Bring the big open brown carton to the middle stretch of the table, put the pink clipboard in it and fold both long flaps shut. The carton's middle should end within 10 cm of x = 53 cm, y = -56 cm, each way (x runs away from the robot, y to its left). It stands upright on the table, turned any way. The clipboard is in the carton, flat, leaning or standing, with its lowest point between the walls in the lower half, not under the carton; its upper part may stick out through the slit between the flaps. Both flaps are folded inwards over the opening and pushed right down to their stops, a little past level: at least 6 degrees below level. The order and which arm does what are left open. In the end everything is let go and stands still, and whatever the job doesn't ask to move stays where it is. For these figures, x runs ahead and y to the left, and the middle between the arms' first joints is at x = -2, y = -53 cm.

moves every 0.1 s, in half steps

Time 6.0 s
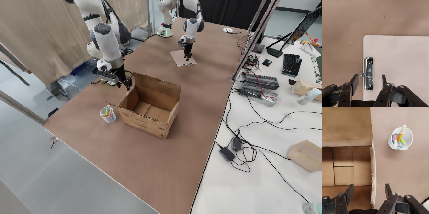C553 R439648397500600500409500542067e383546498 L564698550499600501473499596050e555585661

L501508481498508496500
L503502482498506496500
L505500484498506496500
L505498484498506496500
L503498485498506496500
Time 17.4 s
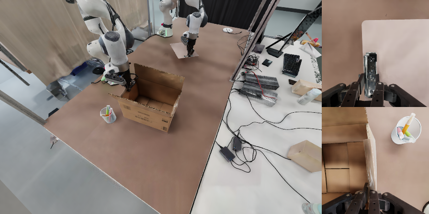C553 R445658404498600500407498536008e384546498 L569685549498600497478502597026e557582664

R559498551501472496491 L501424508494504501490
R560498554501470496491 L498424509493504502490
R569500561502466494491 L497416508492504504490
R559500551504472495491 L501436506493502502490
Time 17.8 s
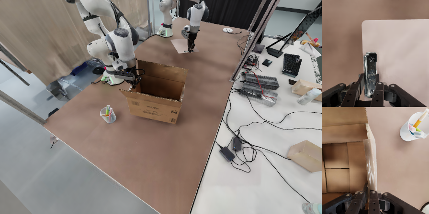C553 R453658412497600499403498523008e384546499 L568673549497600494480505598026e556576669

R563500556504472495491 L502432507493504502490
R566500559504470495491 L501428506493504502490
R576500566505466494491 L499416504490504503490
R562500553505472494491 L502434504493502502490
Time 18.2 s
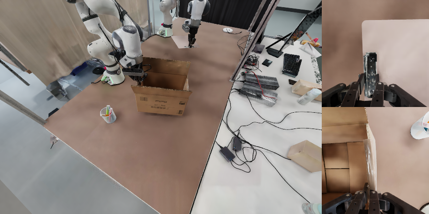C553 R461658419497600498400497509008e384546500 L568662550495599490482509598026e555571673

R563500556506472495491 L504430505493502502490
R565500557506470495491 L503426502493502502490
R574500565506466495491 L502416501490504503490
R564500552505472496491 L504432501492502501490
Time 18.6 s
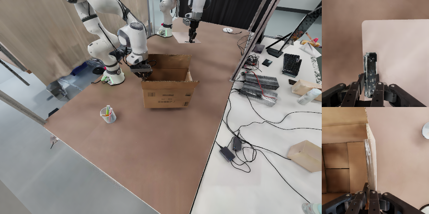C553 R469658427498600498400498495008e384546500 L567651551493599487484512598026e554567677

R568500553505472496491 L507426500492502501490
R572500553505470496491 L507422500493502502490
R585500560508466496491 L506412499492504504490
R572500548508472496491 L507430498492502504490
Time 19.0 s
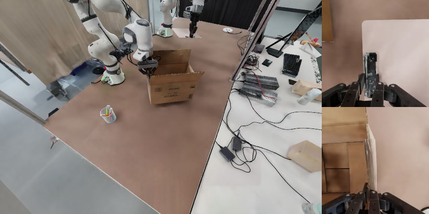C553 R477658435498600496402498482008e385546500 L566640552491598484486515598026e552564681

R576502549510472497491 L510422497490502503490
R579502551508470499491 L512418501489502504490
R589502558508466499491 L512408504488504506490
R576502549508474499491 L514424501489502504490
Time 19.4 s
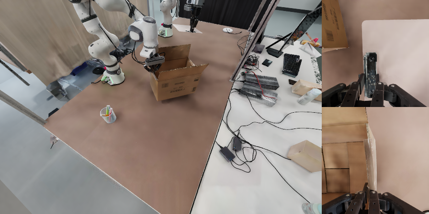C553 R485657443499600496405498469008e387546499 L566629553489597480488519597026e550560685

R578504553508472499491 L517422510489502504490
R581504555508470499491 L517420515486504505490
R588504562508466499491 L518412523485504507490
R575504550510472500491 L517432520488502503490
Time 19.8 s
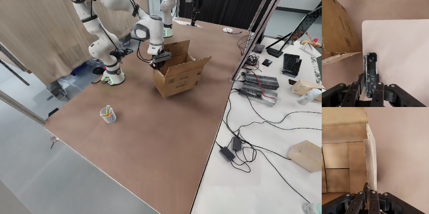C553 R494657450499600496410497456008e391545497 L567618556485596475490524597026e548557690

R578504553510472500491 L521438535488502503490
R581504555510470500491 L520442547486504505490
R589504565510466500491 L523438559484504505490
R574504555510474500491 L526450549487502501490
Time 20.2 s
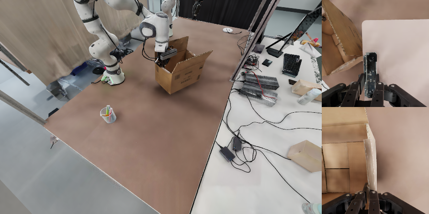C553 R503657458500600496417498444008e396546495 L568609562479593469492530595026e544553697

R576504556509472502491 L529456559487502501490
R577504557509470502491 L527460567487502501490
R585504563509466502491 L529460579483502503490
R571504552508472503491 L530468564487500501490
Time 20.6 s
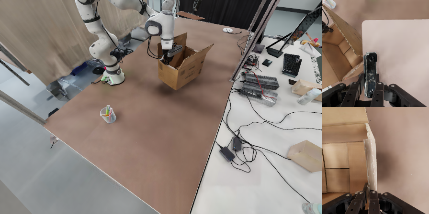C553 R512657466501600497425499434008e402546493 L569604571475590464495536593026e536549704

R572506553508472503491 L533466569487500498490
R574506555506470505491 L533464574486502499490
R581506559505464506491 L534458582483502503490
R567506547505472506491 L531466565487500501490
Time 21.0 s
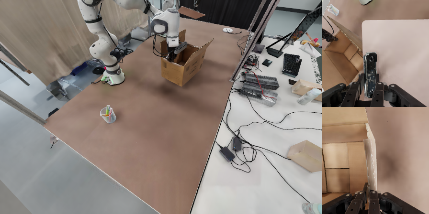C553 R521657474503600498435500424008e408547492 L572600582471587460497541591026e526547709

R568506550505470506491 L526476542492498497490
R568506553504468508491 L517484517495496496490
R575504560504464508491 L512490501
R560506549504472508491 L515490496
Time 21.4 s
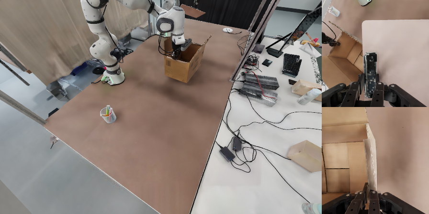C553 R530657481503600498446500416008e415549490 L572598586472586459497543590026e521546711

R564506552504472508491 L518490496
R568508553503470510491 L519488494
R575506560503464510491 L520488493
R560508549506472509491 L520488493
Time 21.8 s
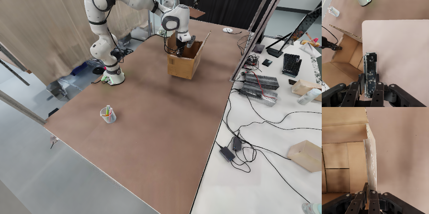C553 R539657489504600498458499409008e422552489 L572599586471586459497542591026e521546711

R565510553506470509491 L520488493
R568510553503468510491 L520486493
R575508560503464510491 L520486493
R562508551503472510491 L520486493
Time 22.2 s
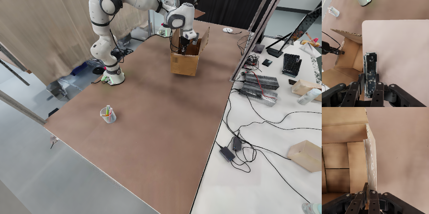C553 R547657496504600498471499404008e429555488 L572599586471586459497542591026e521546711

R564510555504472508491 L520486493
R568512555503470510491 L520486493
R577510561503464510491 L520486493
R562512551503472510491 L516488492
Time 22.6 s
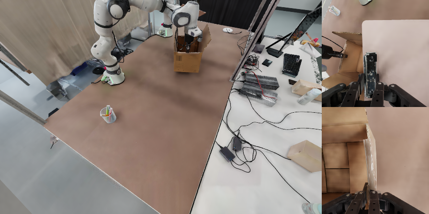C553 R556656504504600498484499401008e437560488 L573598587472586458496543590026e521546711

R565520553503472510491 L510490490
R567526554503470510491 L504494491
R570528557503466510491 L502496491
R553526546503474510491 L502498491
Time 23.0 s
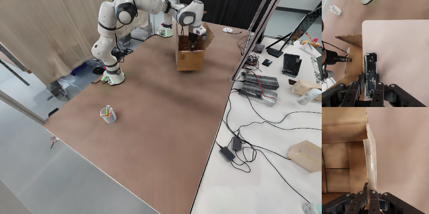C553 R565658511504600498497498400008e445567489 L574597587473586457496544590026e521546712

R536540532503482510491 L503498492
R523550517503488510491 L500498493
R513556509501492508491 L500500493
R508554509502492507491 L500500493
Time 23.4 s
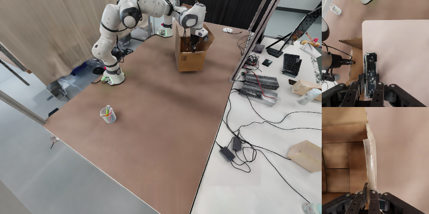C553 R567663513502600499501499400008e450572490 L574597586473586457496544590026e521546712

R508546509502494507491 L500500493
R510538510502494504491 L500500493
R510534510503494502491 L500500493
R510534510502494501491 L500500493
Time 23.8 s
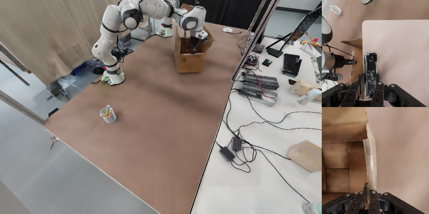C553 R568666513501600499501499400008e452573489 L574597586473586457496544590026e521546712

R507540510502494504491 L499500494
R506546509502494504491 L499500494
R506546509502494504491 L499502494
R504542508502496504492 L498502496
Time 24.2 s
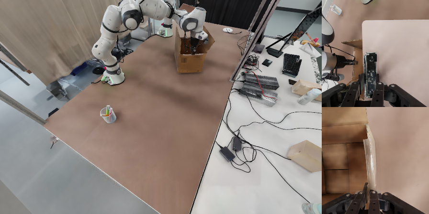C553 R568668514501600499501499400008e452574489 L574597586473586457496544590026e521546711

R503536510500496503492 L500502497
R501532508500494503492
R501530508500494503492
R501528508499494504492
R501528508499496504492
R501528508499496504492
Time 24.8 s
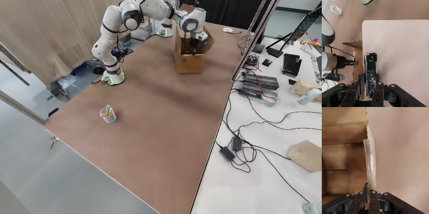C553 R569668514502600499501499400008e452574489 L574597586473586457496544590026e522546711

R501528508499496504492
R501528508499496504492
R501528508499496504492
R501526508500496503492
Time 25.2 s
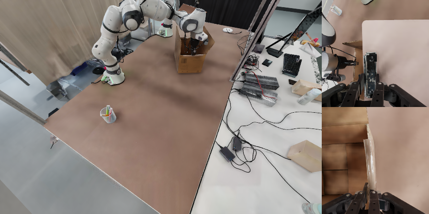C553 R569670514501600499502499400008e453574489 L574597586472586457496544590026e522546711

R501522508
R500514507
R500506503
hold
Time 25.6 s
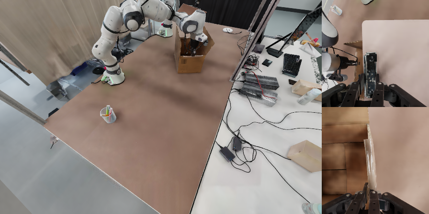C553 R569672514500600499502499400008e454575490 L574597586472586456496544590026e522546711

hold
hold
hold
hold
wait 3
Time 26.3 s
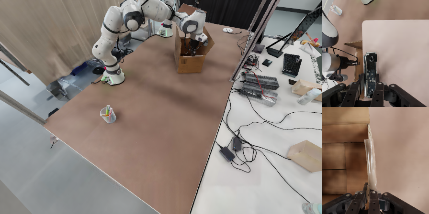C553 R569672514501600499503499400008e454575490 L574597586472586456496544590026e522546711

hold
hold
R500502503502500501540
R500502503502500501540
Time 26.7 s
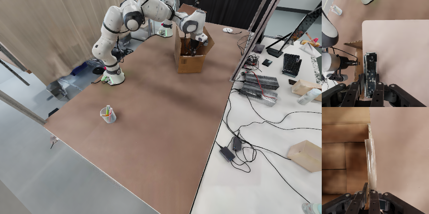C553 R569672515500600499504499400014e454576490 L574597586472586456496544590026e522546711

R499502502502500501540
R500498497500502500536
R501494496500502500528
R502492494500502500519
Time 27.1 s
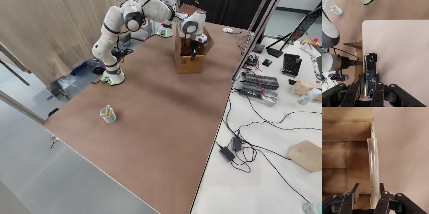C553 R569673515500600500505500400050e454576490 L574597586473586457496544590026e522546711

R502490494500502500510
R500492493
R499492494
R498492493
R498492493
R498492493
R498492493
R498492493
R499492494
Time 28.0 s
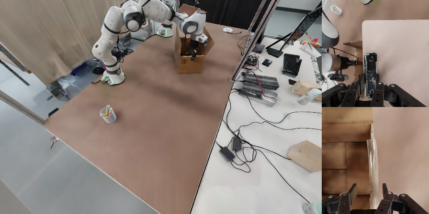C553 R569673515500600500505500400056e454576490 L574597586473586457496544590026e522546711

R496462495
R492434497
R488408496
R482418497
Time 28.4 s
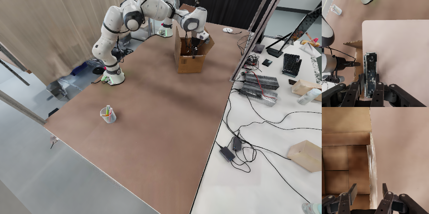C553 R571666515502600500504500400056e453575490 L574597586473586457496544590026e522546711

R470414497498500499500
R460414498498500496500
R448408496499500494500
R445428494
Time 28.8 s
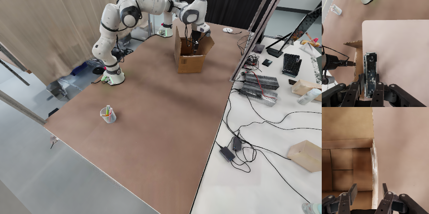C553 R570653515506600501503501400056e449570491 L574597586473586457496544590026e522546711

R437428488498500496500
R431428486498500493500
R427422484497500490500
R436438485499500492500
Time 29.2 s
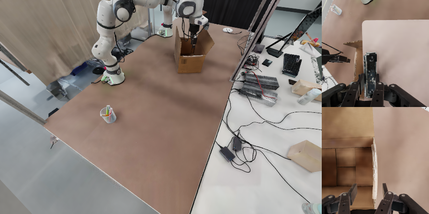C553 R565642515510599501503501400056e440562491 L574597586473586457496544590026e522546711

R429442492498500486460 L498502476497500500490
R420446498499500482460 L494504454496502502490
R409444502498500479460 L494506434495502504490
R417460498497500483460 L495506442496504505490
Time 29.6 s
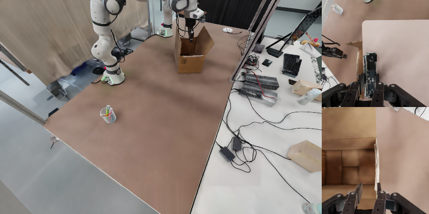C553 R559632516519598503503502400029e428555492 L573597581474586455496545589026e524546710

R406472503495500479466 L499506437495504506490
R397486509496500475475 L500506433494504508490
R387492516495500469485 L500506423492504507490
R398500507495502476495 L499504437495504506490
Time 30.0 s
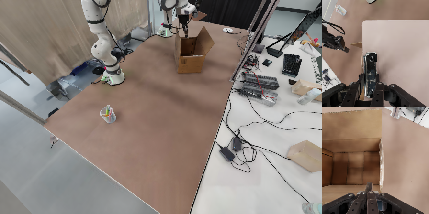C553 R550626521531595504504503400000e412549496 L573598572472584453496547588026e531547707

R392510508493502475500 L497504433494504508490
R393520513493502472500 L497504426494504508490
R394528519494502471500 L497504420492504507490
R407552526493502475500 L495508409491504508490
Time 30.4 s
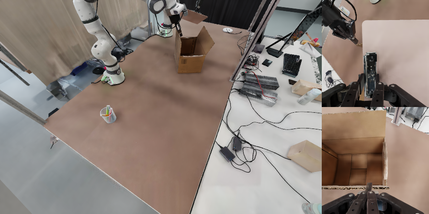C553 R540626525544590504505503400000e397546501 L572599563471582451497550587026e538549703

R424574526494502478500 L495510402491504508490
R444576518495504486500 L497510416493504510490
R459588519497504490500 L498512414493504510490
R473592520496504492500 L500512413491504508490
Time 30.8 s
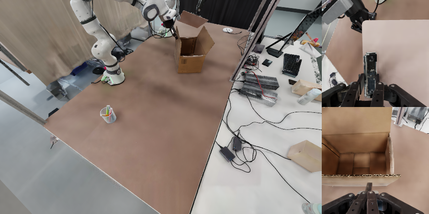C553 R533635531551586504505502400000e390546503 L571601552469580449497553585026e546553697

R481580516495504494500 L501510424492504507490
R485562507495504496500 L501512424492504507490
R491540496 L501512428494502505490
R494524488 L503512432494502505490
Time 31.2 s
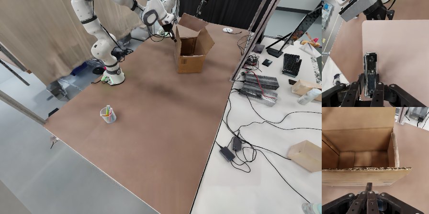C553 R532642534552585504504502400000e392546504 L571602542467578446497556583026e552558691

R495518486 L504510448496502505490
R492518487 L503510455
R493518490 L507510460498502503490
R492518491 L504508464
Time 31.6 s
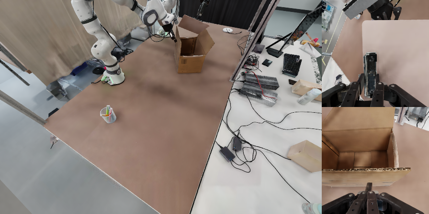C553 R532642533552585504504502400000e392546504 L571603536466577445497557582026e555562686

R492518491 L502510467498502503490
R493518490 L503510470
R491518488 L503510470496500502490
R491518488 L504510471
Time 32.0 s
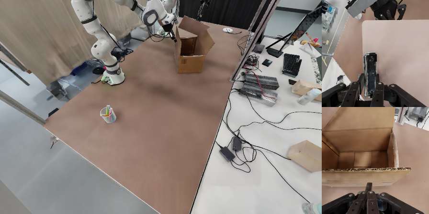C553 R532642534552585504504502400000e392546504 L571604533466576444496558581026e557564683

R491518488 L503510472
R491518488 L503508480
R491518488 L503506485
R492516491 L503506490
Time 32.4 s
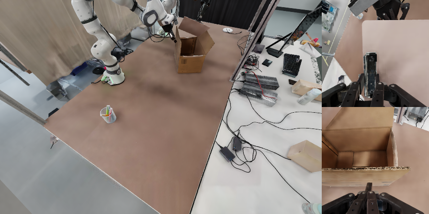C553 R532643533552585503504501400000e392546504 L571604530466575444496559581026e557566682

R493512492 L503506492
R495506496 L501506496
L501504496
L500504497
L500504497
L500504497
L500506497
L501506498
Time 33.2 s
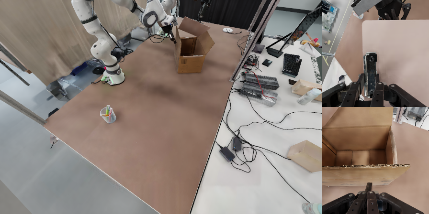C553 R531644532552585502503500400000e392546505 L571604530466575443496559581026e558566681

L501506498
L501506498
L500504497
L500504497
L496534495
L493564492504502501490
L492580491
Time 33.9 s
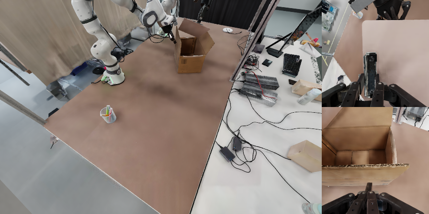C553 R531644532553585502503500400000e392546505 L571608529465575444496558581026e558567680

L490596490
L488602489504502498490
L489596494
L492598497505502496490
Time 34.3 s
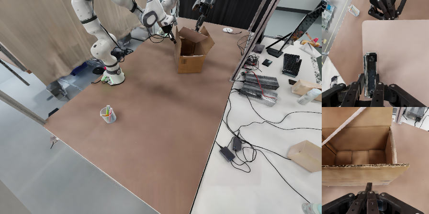C553 R531644532553585502503500400000e392546505 L570622527465576446495556583026e560570678

L494598501506502495490
L496598502506502495490
L496602502509502494490
L498602503509502494490
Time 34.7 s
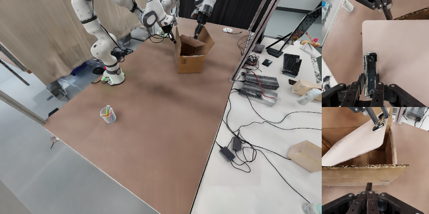C553 R531644532553585502503500400000e392546505 L569636526466579449496553585026e561574675

L498602503509500494490
L498602503509498494490
L498604503511498496490
L498600503511498496490
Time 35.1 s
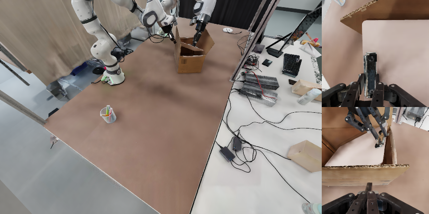C553 R531644532553585502503500400000e392546505 L569651525468582453497549587026e562578671

L498600506513496492490
L500600507514494488490
L500578507511494488490
L497574510512492484490
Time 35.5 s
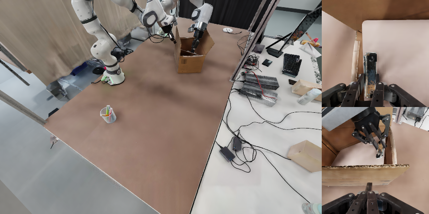C553 R531644532553585502503500400000e392546505 L569665525473586457497544590026e561582667

L499572514514490481490
L501580518517488477490
L500584520516488475490
L501584518514490478490
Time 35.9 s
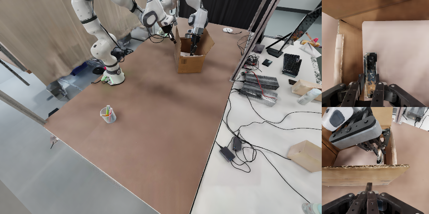C553 R531644532553585502503500400000e392546505 L569676525485591462497538593026e557584663

L503578517511492481490
L503558517508494489490
L504552515507494490490
L505552514506496492490
